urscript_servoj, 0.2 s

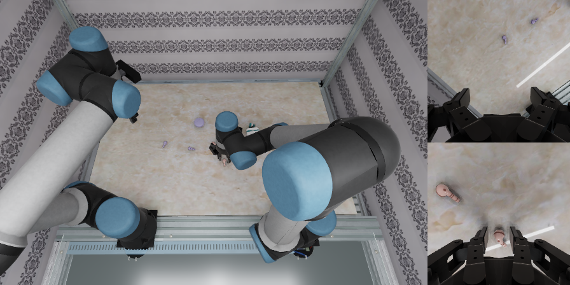R joints -157 -84 139 -145 -90 44, 286 -37 25, 0 0 -100, -34 -94 0, 31. L joints -204 -116 116 -88 -89 17, 328 311 306, -2 2 -100, -66 -75 0, 85. Camera -155 -2 951, 49 1 -87, 0 -100 -2
servoj([-2.7345, -1.4594, 2.4246, -2.5386, -1.5713, 0.7597]) # right
rq_move(161) # right
servoj([-3.5647, -2.0259, 2.0220, -1.5376, -1.5587, 0.3033]) # left
rq_move(0) # left

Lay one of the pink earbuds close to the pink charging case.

servoj([-2.7334, -1.4556, 2.4285, -2.5465, -1.5713, 0.7713]) # right
rq_move(200) # right
